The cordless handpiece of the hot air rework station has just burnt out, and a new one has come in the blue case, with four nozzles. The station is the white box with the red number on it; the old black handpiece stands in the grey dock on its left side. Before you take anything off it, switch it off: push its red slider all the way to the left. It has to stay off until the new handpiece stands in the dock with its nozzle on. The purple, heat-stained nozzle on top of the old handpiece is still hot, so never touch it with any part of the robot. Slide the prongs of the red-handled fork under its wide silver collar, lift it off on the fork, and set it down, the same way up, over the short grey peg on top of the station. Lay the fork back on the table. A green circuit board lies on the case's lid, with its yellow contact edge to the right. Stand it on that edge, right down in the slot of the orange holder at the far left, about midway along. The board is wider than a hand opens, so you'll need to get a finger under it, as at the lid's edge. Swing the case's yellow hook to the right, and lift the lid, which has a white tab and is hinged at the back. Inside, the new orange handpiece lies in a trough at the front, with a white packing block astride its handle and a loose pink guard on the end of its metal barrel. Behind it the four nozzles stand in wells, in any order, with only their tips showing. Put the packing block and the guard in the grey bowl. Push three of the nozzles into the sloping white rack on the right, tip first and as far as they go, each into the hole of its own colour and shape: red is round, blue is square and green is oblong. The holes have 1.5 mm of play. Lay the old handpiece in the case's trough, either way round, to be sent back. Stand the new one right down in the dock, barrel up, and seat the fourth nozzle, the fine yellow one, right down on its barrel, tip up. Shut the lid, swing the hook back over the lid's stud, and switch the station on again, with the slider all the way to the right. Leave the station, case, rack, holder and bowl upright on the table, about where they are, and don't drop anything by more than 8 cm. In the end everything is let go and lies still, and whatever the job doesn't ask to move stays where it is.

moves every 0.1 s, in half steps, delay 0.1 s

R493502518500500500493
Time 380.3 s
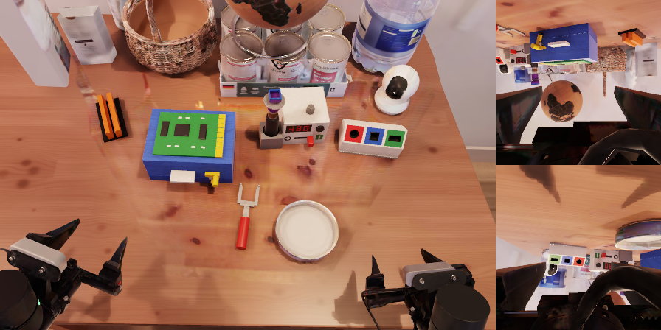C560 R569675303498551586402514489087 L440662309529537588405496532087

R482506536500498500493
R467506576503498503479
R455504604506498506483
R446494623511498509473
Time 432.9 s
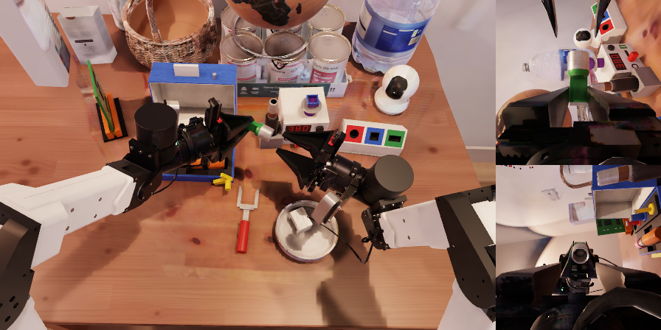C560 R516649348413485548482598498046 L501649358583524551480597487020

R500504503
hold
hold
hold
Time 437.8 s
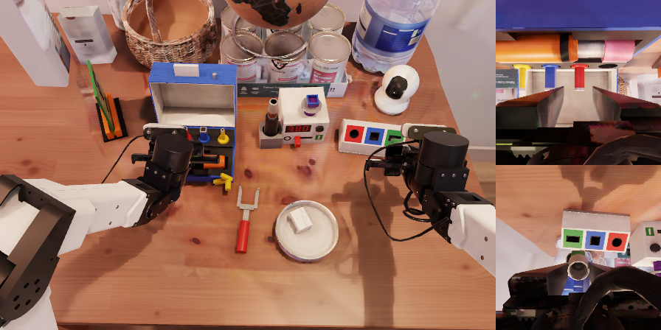C560 R579670355514561578401511508026 L467682368500552585400499501033

R509522536497506506490 L499498501
R501504527
R501490516
R501484510506500500490
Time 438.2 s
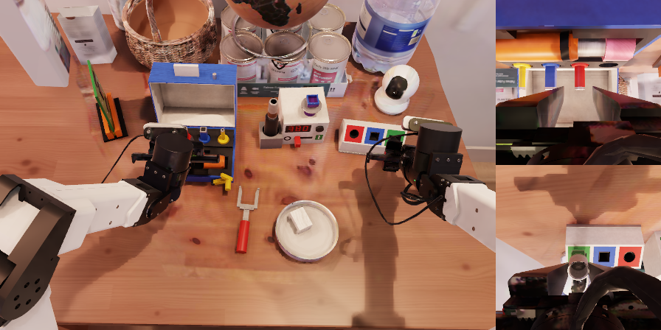C560 R581677358514567573401508512026 L467682368500552585400499501033

R501486510506500500490
R501486510
R500486508506500500490
R500490506
R500492503
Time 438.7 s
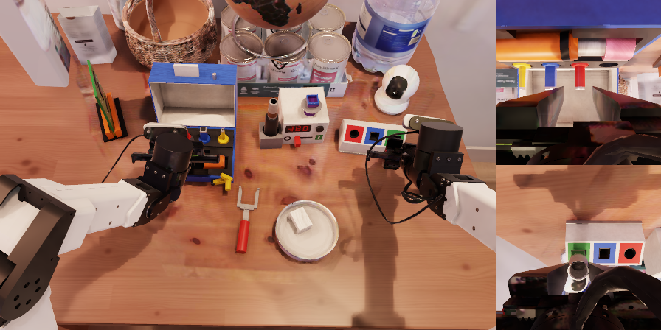C560 R581676359515565574401508513026 L467682368500552586400499501033

R500494503
hold
hold
hold
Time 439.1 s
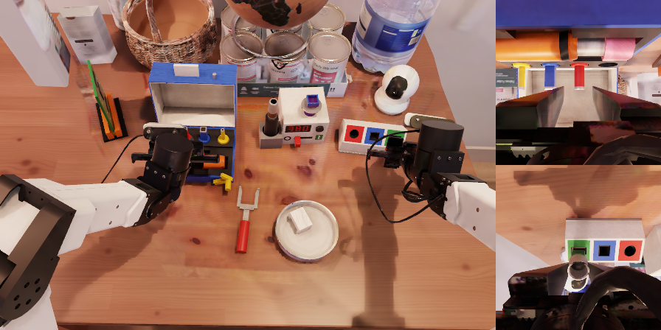C560 R581675360515565575401508513026 L467682369500552586400499501033

R500504506
R501506510
R501508510
R503510509
R503510511
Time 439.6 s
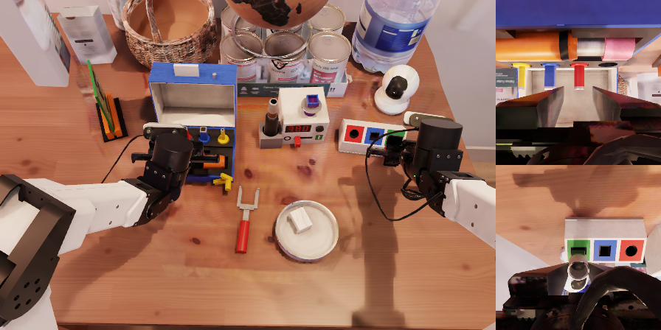C560 R582676361515564575401507513026 L467682369500552586400499501033

R501510510
R501510510
R503510511
R503510511
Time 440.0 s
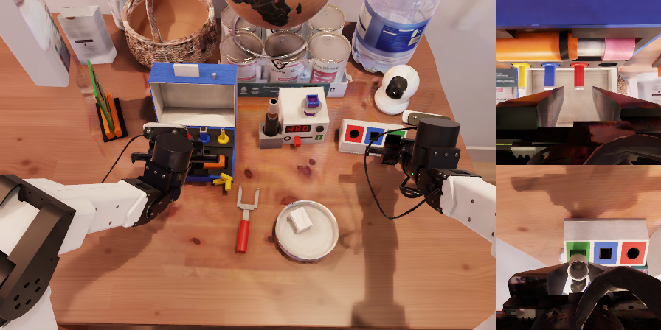C560 R582678363514565575401507513026 L467682369500552586400499501033

R503510511
R503510511
R501508510
R501510510
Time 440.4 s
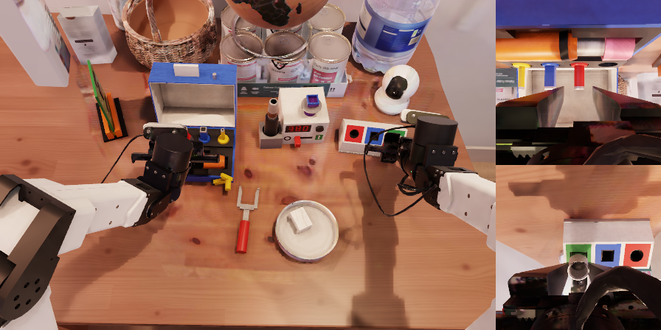C560 R582679365514565575401507513026 L467682369500552586400499501033

R503510511
R503510511
R503510511
R503510511
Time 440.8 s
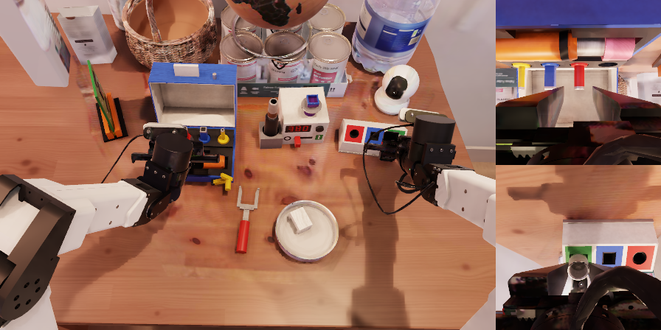C560 R582681367514565575401507513026 L467682369500552586400499501033

R501506507
R500502503
hold
hold
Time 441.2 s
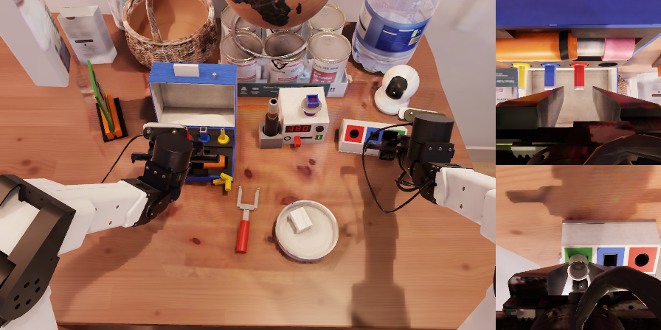C560 R582681368514565575401507513026 L467682369500552586400499501033

L501510518
L501520535
L502526542
L503526541
L507514524
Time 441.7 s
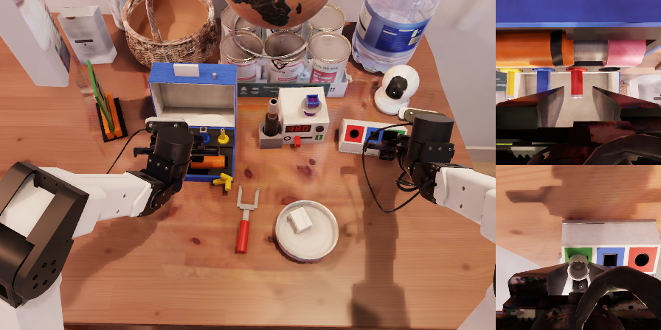C560 R582681368514565575401507513026 L466685375499552586400499500033

L505506509
L506502500500502500474
L506504500500502500474
L506504500500502500487
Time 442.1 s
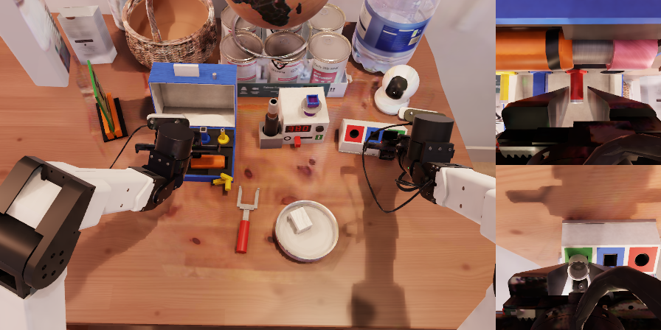C560 R582681368514565575401507513026 L466686377499551586400499500014

L504504499499502499493
L504504499499500499493
L501504499499500499494
L501504499
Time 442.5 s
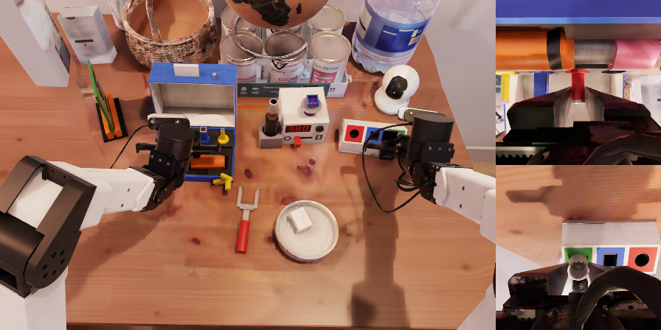C560 R582681368514565575401507513026 L467686377499551586400499500014

hold
hold
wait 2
R500500500500500500514 L501486499
R500500500500500500511 L501470499
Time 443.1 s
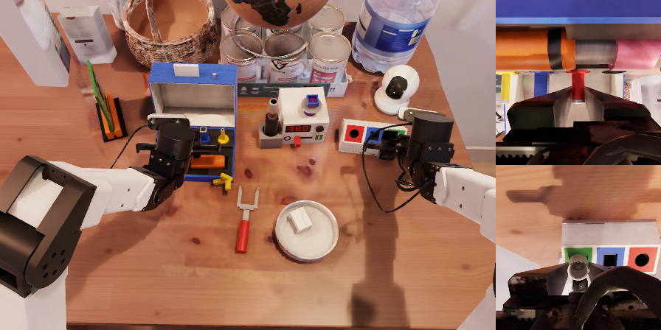C560 R583681368514564575401507513029 L467686377500552586400499500014

R500502500500500500506 L499444499
L500418503
R498488480 L510416496497502489490
R497474465 L520424489493504479490
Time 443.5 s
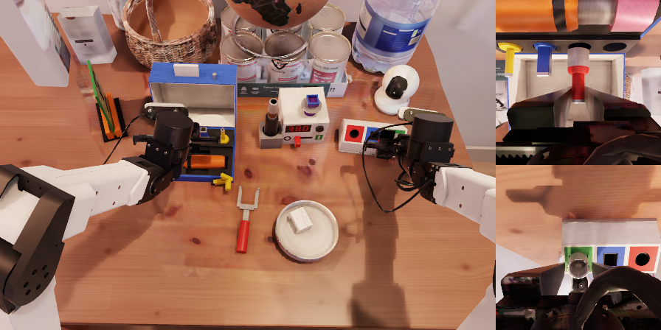C560 R582681367515564575401507513036 L468674377502553585400502501014

R484464454501494501500 L544442474483508450490
R474464450504490504500 L563450465473510426490
R440468458512474513500 L576454458468512412490
R412468468522458520500 L576452458468512409490
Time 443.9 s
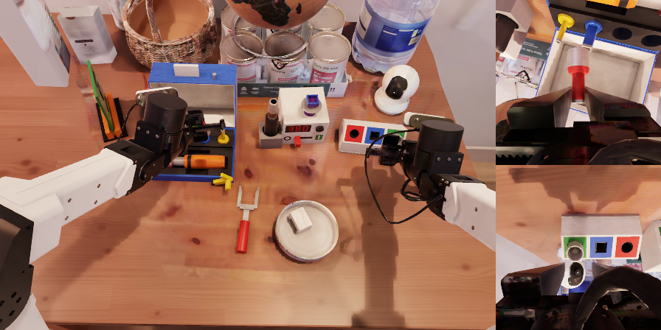C560 R578673359508561579400504507036 L479665370531559574409542504014

R380460476532444528506 L579450458470514407490
R368450477539436532506 L577446459470512407490
R359444474543432534506 L577440462471512409490
R359442471543432534500 L576436464472512410490
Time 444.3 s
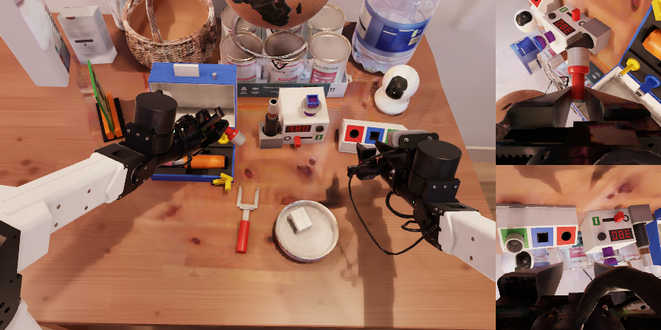C560 R558668356472544585404489474041 L491658362564549559441581496014

R359442468543432534500 L559444474482510429490
R362442466542432535500 L541456483487506449490
R373446466540436533500 L518466496496500473490
R386448468537442531500 L506476503502500487490
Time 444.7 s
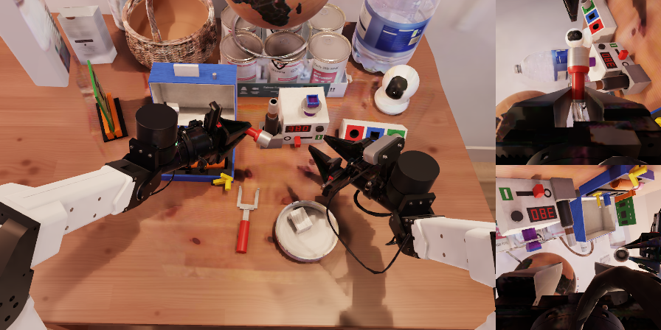C560 R532660353431512571428484433043 L501652357582528550477596485014

R420456474528458523500 L498484504504498496490
R448470480518472516500 L497486506506498497490
R476486490507486507500 L497486506507498499490
R493496493500494503500 L497486506507498499490
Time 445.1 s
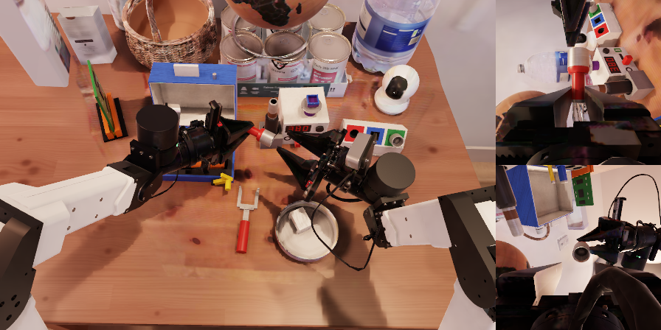C560 R517654351415490551450489414043 L501651357583525549480597484014

L496488504506498500490
L496492504
L497496503
hold
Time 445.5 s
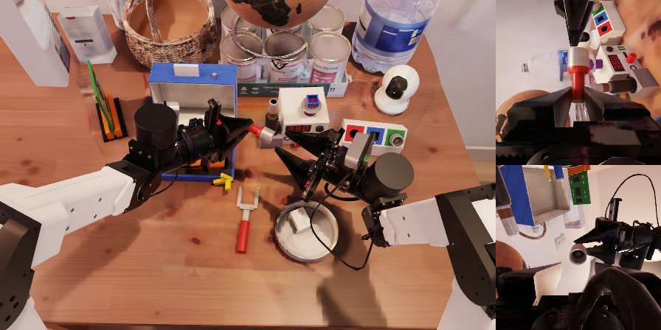C560 R517654351415490551450489414043 L501650357583524550480597486014

hold
hold
R481502509
R463500519
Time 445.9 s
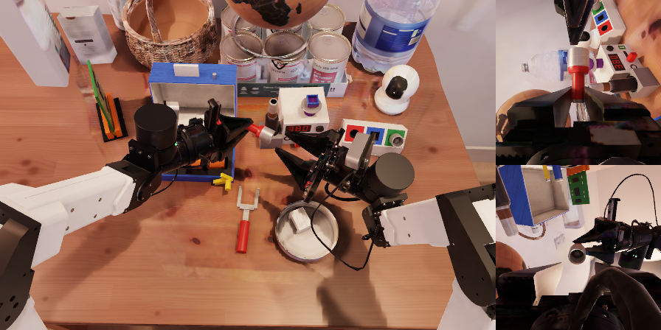C560 R516653351414490551451489414043 L501649357583524550480597486014

R456500526
R460502527
R476504518
R491504508
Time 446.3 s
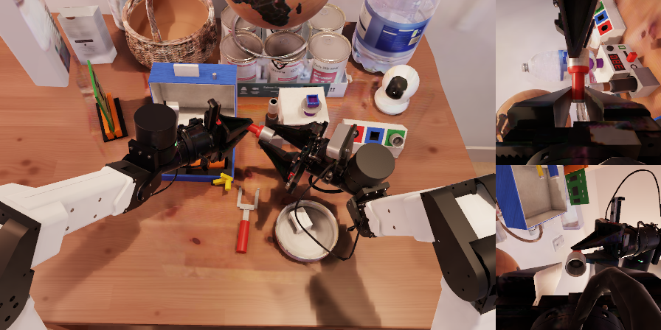C560 R509653354414490550451487414043 L501649357583524550480597486014

R498502504500504500471
R498502504500502500471
R498502504500502500484
R497502500501500499489
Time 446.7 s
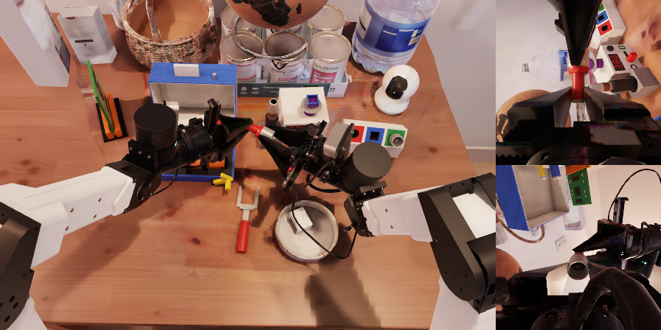C560 R509653355415490551450487414026 L501649357583524550480597486014

R497502500501500499489
R497502500500500500489
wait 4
L503498500500500500518
L503498500500500500518
L501500499500500500512
R504498502
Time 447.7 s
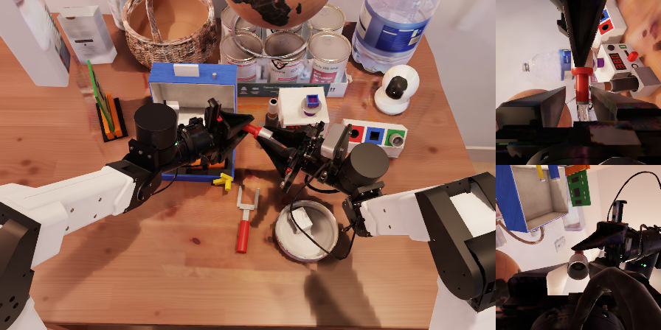C560 R508654355415490551450487414026 L501649358583524551480597487030

R504498502
R503498500
hold
R519500491 L483496488
R534502481 L465492478
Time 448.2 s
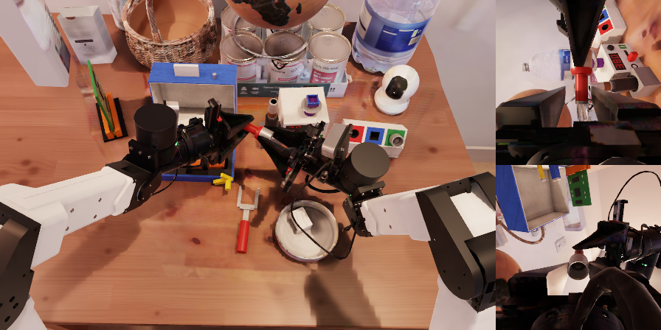C560 R509654354415491552450487415026 L500649357583524551480597486030

R556508483493512493490 L454496478503500509500
R570512486486524488490 L454506481507500519500
R583524503472546477490 L459530495516494546500
R592536518461562468490 L463548508524490568500
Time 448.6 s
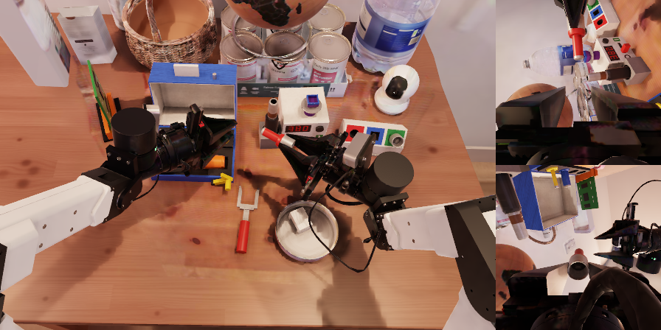C560 R522655351423501564437484424026 L492649353579530554469595491030

R597544523457570464490 L460560519529486586500
R601554522453570462490 L459562520530486593500
R601554516453570462490 L456564523532484594500
R600546515453570462490 L454562524532484594500
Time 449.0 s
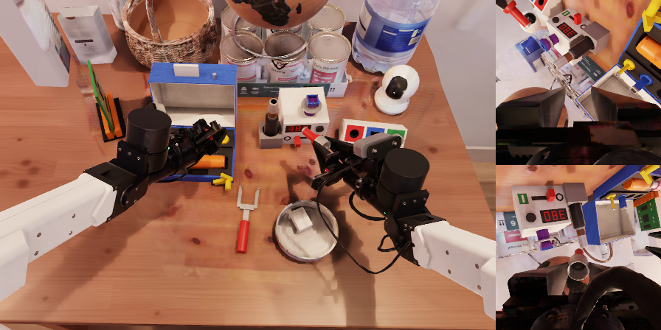C560 R540662353462536585408486464026 L486660357549554569425566503030

R600544518454570464490 L453562526532484594500
R600548521456568465490 L451556527532484591500
R576552530468550475490 L460558536529486577500
R553552538479534484490 L466560543524488563500
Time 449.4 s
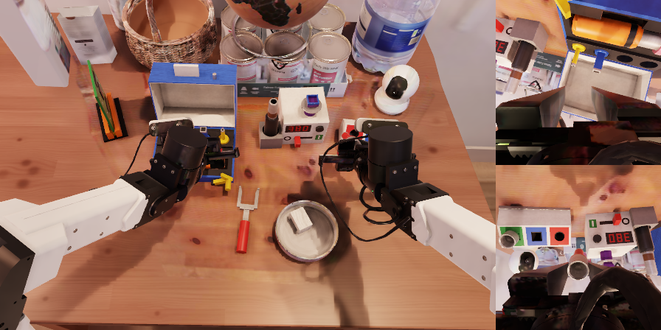C560 R556669357506562578400505504026 L480673362510556582401515502030

R527538537492516494490 L481550541513494534500
R515522533499508499490 L491532537507498513500
R507506521 L498512524
R501494513 L498504510
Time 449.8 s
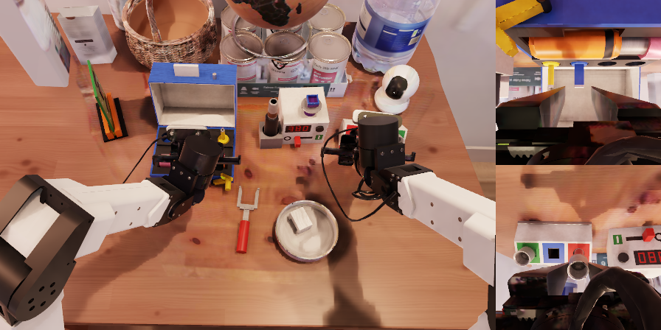C560 R560676362513566574401508510026 L477682368500552586400499500030

R500490508
R500492506
R500494506
R500494506
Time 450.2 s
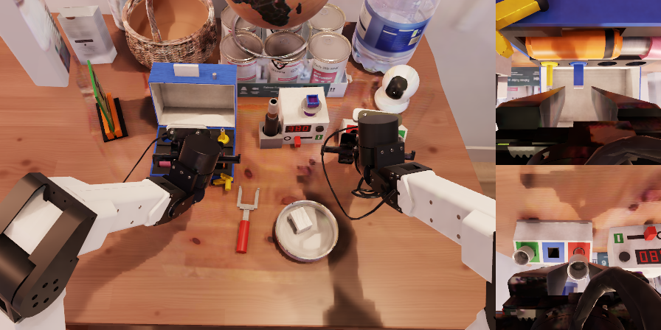C560 R560675362513565575401508511026 L477681368500551586400499500030

R500494503
hold
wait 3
R503502506
R503506511
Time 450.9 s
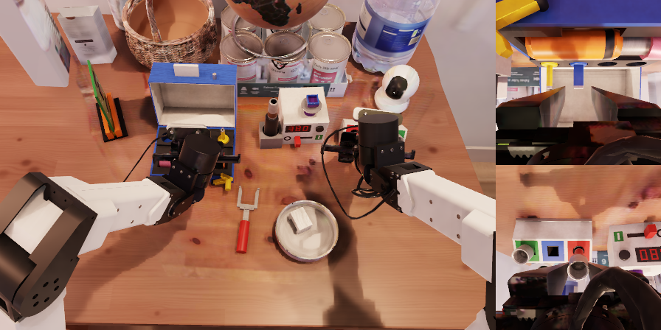C560 R560675363513565575401508511026 L477682368500551586400499500030

R501508510
R501510510
R501510510
R501510510
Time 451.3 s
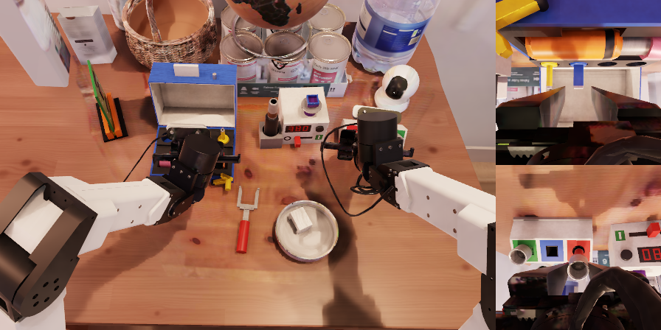C560 R560676365514565575401508512026 L477682368500551586400499500030

R501510510
R501510513
R500510511
R500510511
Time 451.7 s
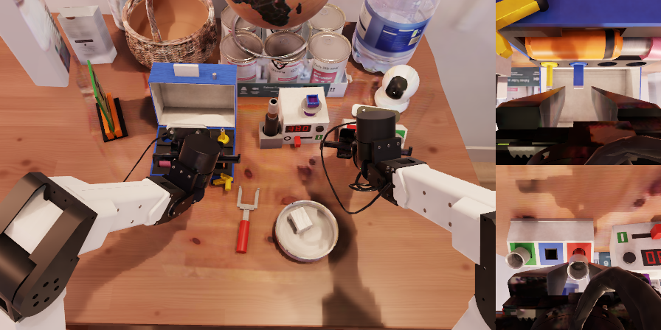C560 R560678367514565575401507512026 L477682368500551586400499500030

R501510513
R503508511
R501508510
R501510513
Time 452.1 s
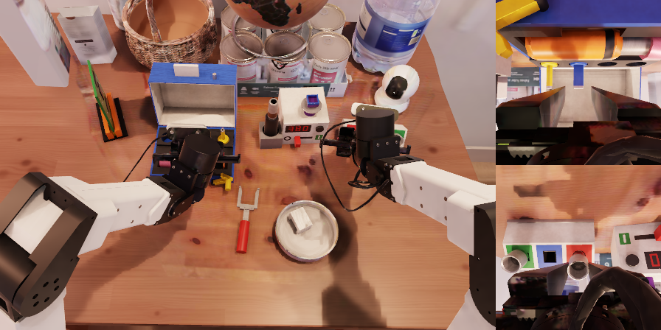C560 R561680369514565575401507512026 L477682368500551586400499500030

R501510513
R501510510
R501508510
R501506507
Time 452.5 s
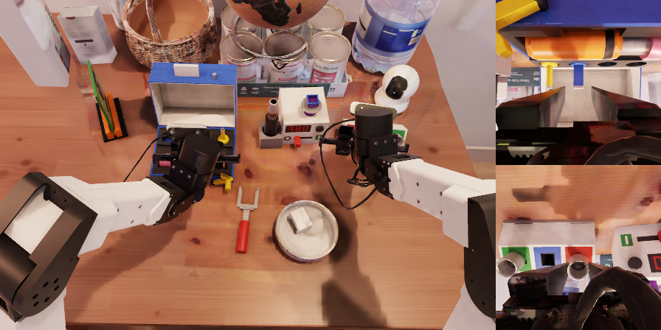C560 R561681371514565575401507512026 L477682368500551586400499500030

R501504504
hold
hold
L501510518
L502520534
